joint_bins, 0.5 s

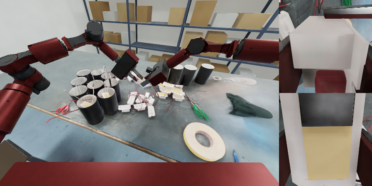R joints 21 75 -13 -80 124 44 -19, 543 -29 231, 18 67 -72, 96 -26 0, 42. L joints -15 83 0 -60 -142 69 -34, 554 2 244, -20 -74 -65, -17 -63 76, 27. Torso joints 515. Base. Head 0 42. Camera 92 1 548, 74 0 -67, 0 -100 1

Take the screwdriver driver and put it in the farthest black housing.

128 128 128 128 128 128 129 168 128 128 128 128 128 128 128 0 128 128 128 128 128 128
